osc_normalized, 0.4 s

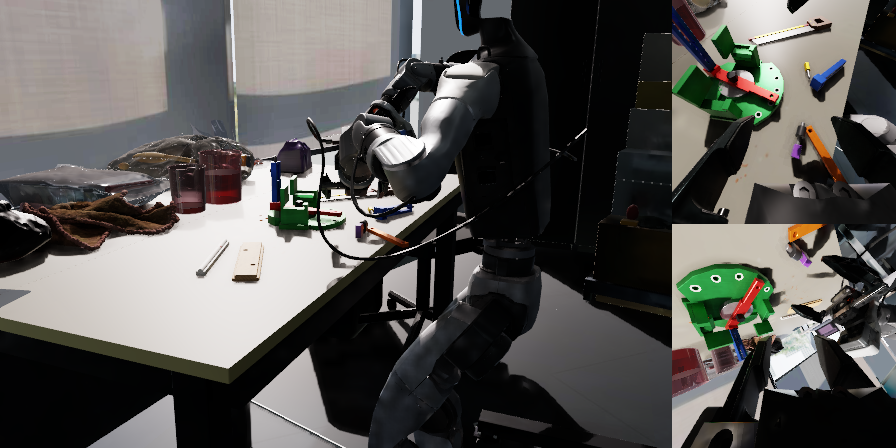R 252 -7 141, 23 75 -62, -69 57 44, 45. L 224 63 72, 38 -72 -58, -88 -48 1, 81. Camera -254 1065 312, 44 -86 -26, -89 -46 0

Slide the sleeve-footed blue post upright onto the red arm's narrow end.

[-0.181, -0.253, -0.273, -0.488, -0.153, 0.376, -0.09, 0.002, 0.004, 0.000, -0.003, 0.004, 0.000, -0.99]
